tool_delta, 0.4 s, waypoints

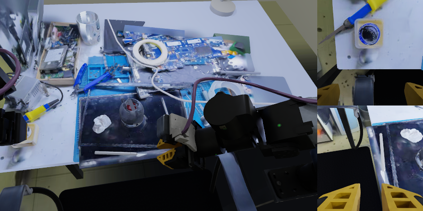R 48 466 181, -80 60 1, 1 0 100, 18. L -290 444 196, -4 97 25, 99 0 16, 64. Camera 572, 7 84 54, 100 -9 0

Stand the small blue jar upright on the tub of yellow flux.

R500500500500500500499 L498498492502501498501
